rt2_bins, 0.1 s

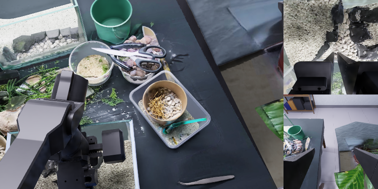R 355 -307 281, 77 0 -64, -1 -100 0, 86. L 288 152 42, -2 -7 -100, 24 97 -7, 5. Camera 90 96 718, 40 -15 -91, -35 -94 0

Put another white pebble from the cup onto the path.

0 128 128 128 128 128 128 0 128 128 126 128 128 128 247
